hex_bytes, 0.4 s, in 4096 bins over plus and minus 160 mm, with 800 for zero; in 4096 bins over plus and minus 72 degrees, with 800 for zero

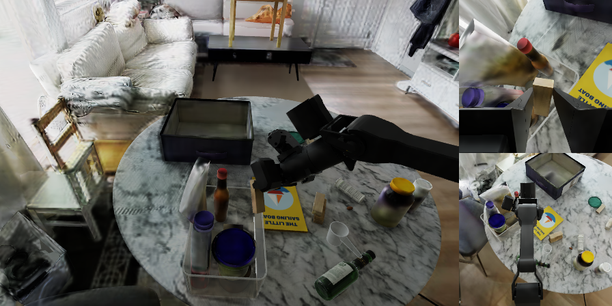R 88 422 420, -63 75 22, 70 41 58, 22. Camera 608, 3 62 78, 100 -4 0

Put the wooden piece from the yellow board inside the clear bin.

6B0720B1083C752456E2B
